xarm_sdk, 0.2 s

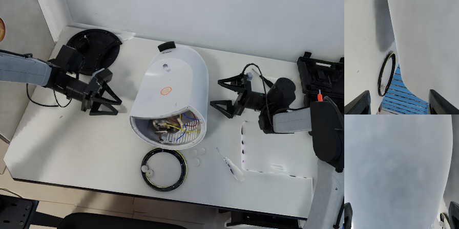R 426 -151 91, 3 100 -1, -21 0 -98, 93. L 324 154 76, -15 -96 -24, 10 -26 96, 57. Camera -9 2 720, 47 -3 -88, 14 -98 11
right.set_servo_cartesian([426.5, -151.4, 91.2, -90.7, 12.1, -1.9])
right.set_gripper_position(807)
left.set_servo_cartesian([324.3, 153.6, 76.1, 104.0, 7.8, -7.0])
left.set_gripper_position(495)

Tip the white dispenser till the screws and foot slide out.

right.set_gripper_position(812)
left.set_servo_cartesian([366.8, 143.0, 91.5, 98.1, 7.4, -5.4])
left.set_gripper_position(485)
